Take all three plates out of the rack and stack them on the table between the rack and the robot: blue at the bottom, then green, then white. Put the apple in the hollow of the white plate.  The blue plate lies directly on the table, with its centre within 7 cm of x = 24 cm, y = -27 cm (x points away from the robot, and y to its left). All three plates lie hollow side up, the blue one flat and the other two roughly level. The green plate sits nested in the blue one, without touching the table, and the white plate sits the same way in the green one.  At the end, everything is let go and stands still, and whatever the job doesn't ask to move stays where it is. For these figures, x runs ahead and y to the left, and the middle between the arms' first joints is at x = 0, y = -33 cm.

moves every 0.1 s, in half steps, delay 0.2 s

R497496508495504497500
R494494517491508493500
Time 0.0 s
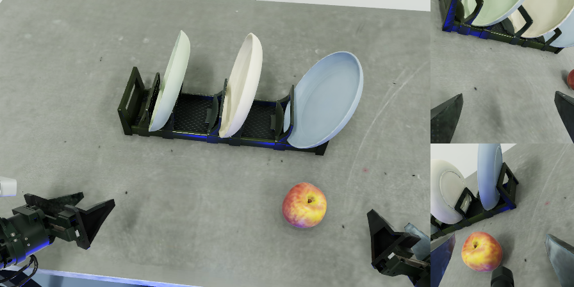C554 R561633307475528593580560504088 L452639320565538566573447458088

R494474541484518484490
R494458559478526477490
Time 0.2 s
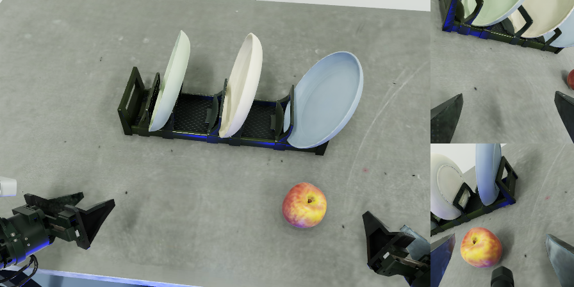C554 R559635307475532591581559502088 L452639320565538566573447458088

R494450572476534473486
R497454573474536473491
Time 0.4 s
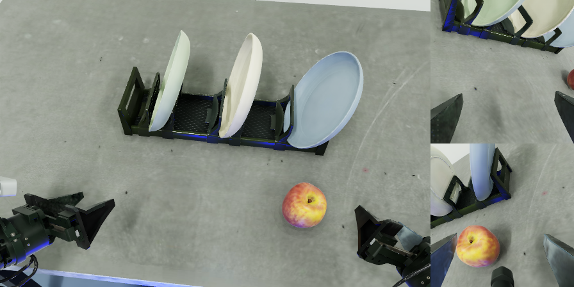C554 R557634311480542588584554493082 L452639320565538566573447458088

R494460572470536472487
R492466568466536473491
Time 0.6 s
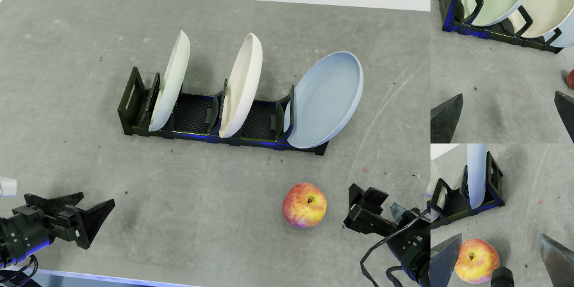C554 R556630317492552585588544481073 L452639320565538566573447458088

R491472564464534473487
R493474562462534473491
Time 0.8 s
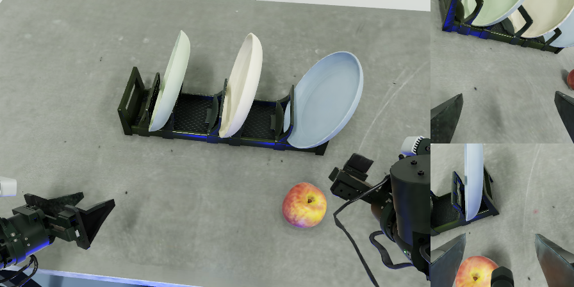C554 R554627324506561579589533468065 L452639320565538566573447458088

R492476558461534471487
R492476556461534469491
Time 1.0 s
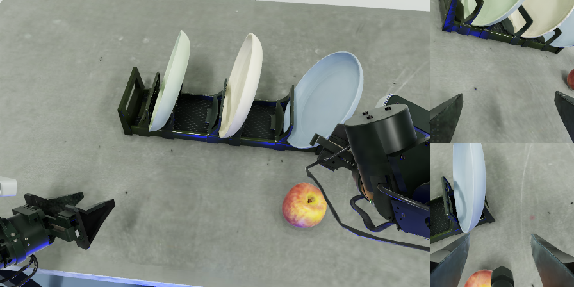C554 R552624331519569570588520456057 L452639320565538566573447458088

R493476551461532469488
R497476547461532469491
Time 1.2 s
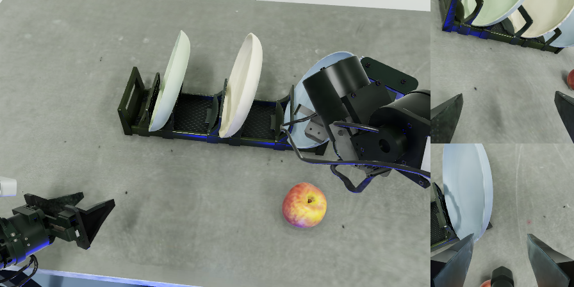C554 R550621338531575559584507446049 L452639320565538566573447458088

R502484530470524476492
R506490515479516481500
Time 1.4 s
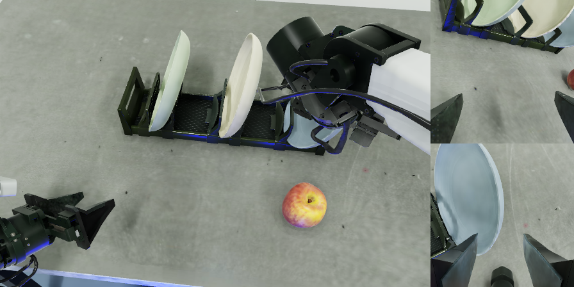C554 R548618345542578546579494439041 L452639320565538566573447458088

R508492503488510488500
R510496499495506493500
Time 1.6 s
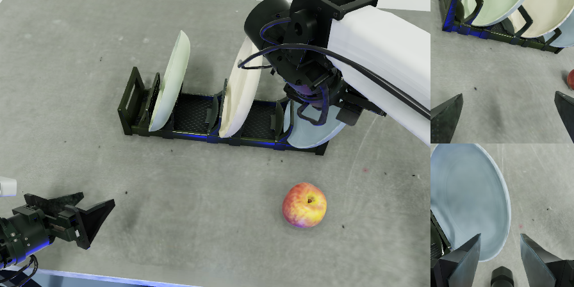C554 R547617348550579536574483435036 L452639320565538566573447458088

R510500497497504494500
R508500501
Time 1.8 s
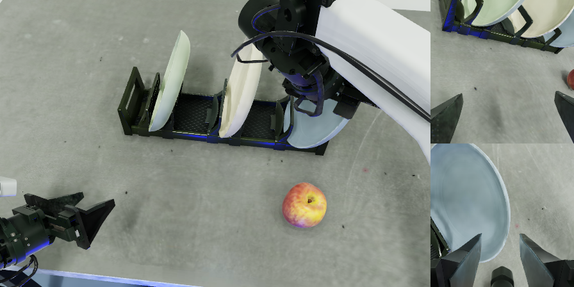C554 R547616348552579533572480434036 L452639320565538566573447458088

R507500503
R507500503
